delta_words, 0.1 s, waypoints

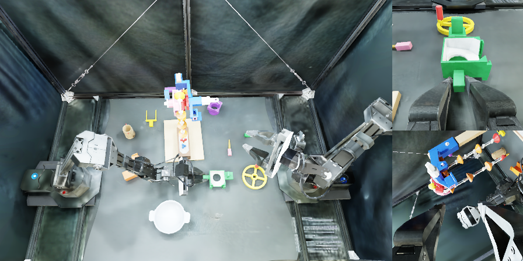R 165 672 287, -76 26 59, -8 87 -48, 42. L 52 1017 262, 96 27 3, 3 0 -100, 15. Camera 1043, 1 90 43, 100 -2 0

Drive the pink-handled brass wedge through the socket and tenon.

R right 0 tipaway 0 open 1 L up 18 away 1 tipaway 1 cw 1 tipright 1 close 12
